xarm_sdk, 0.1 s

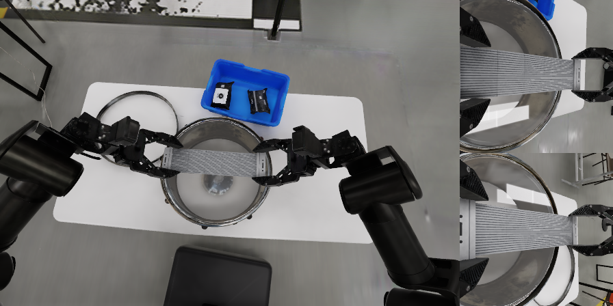R 460 -34 253, -11 77 -63, 99 13 -1, 74. L 433 177 260, 9 -71 -70, -99 -13 1, 68. Camera 304 7 861, 28 5 -96, 19 -98 0
right.set_servo_cartesian([459.8, -34.2, 253.3, -178.8, -50.7, 96.8])
right.set_gripper_position(604)
left.set_servo_cartesian([433.1, 177.1, 259.7, 179.4, -45.9, -82.2])
left.set_gripper_position(559)

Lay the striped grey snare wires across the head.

right.set_servo_cartesian([460.5, -33.0, 262.3, -179.2, -49.6, 97.1])
right.set_gripper_position(266)
left.set_servo_cartesian([435.0, 175.4, 264.8, 180.2, -46.1, -82.5])
left.set_gripper_position(221)
